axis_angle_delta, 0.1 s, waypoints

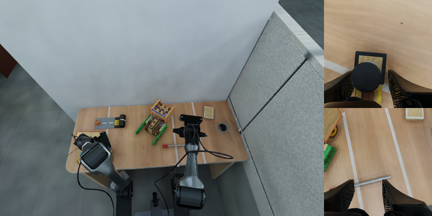R 230 -200 167, 39 -8 -92, -20 -98 0, 42. L 195 286 22, 8 -24 -97, -90 -44 3, 50. Camera -173 -37 1026, 56 -3 -83, -4 -100 0

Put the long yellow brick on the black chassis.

right position: 0.0 0.0 0.0; rotation: -0.07 0.91 0.41 0.2; gripper: 4.2
left position: 0.1 0.0 -0.1; rotation: 0.67 -0.31 -0.67 0.2; gripper: 0.8
